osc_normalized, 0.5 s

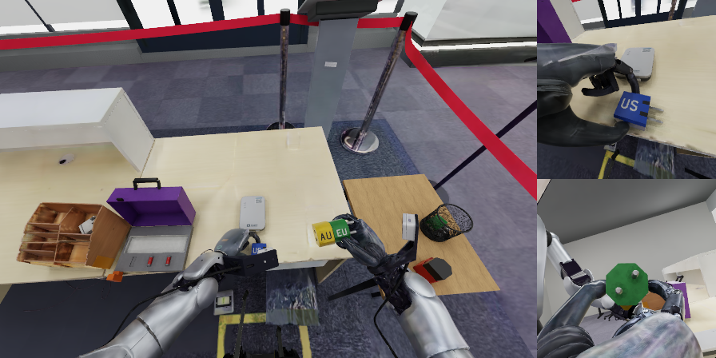R 383 -184 206, 0 92 40, 96 12 -26, 41, tips 72 93 130, 61 146 131, 38 110 68, 21 117 74, -1 120 70. L 397 18 20, -4 -50 -86, -100 7 1, 44, tips 54 -92 137, 44 -153 138, 17 -116 74, -1 -125 83, -22 -128 77. Camera 227 -33 638, 58 1 -82, -3 -100 -3

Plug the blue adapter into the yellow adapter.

[0.011, 0.050, 0.007, 0.000, 0.000, 0.000, 0.46, 0.000, 0.000, 0.000, 0.000, 0.000, 0.000, 0.000, 0.000, 0.000, 0.000, 0.000, 0.000, 0.000, 0.000, 0.000, -0.001, 0.000, 0.083, 0.004, 0.002, 0.000, 0.40, 0.000, 0.000, 0.000, 0.000, 0.000, 0.000, 0.000, 0.000, 0.000, 0.000, 0.000, 0.000, 0.000, 0.000, 0.000]
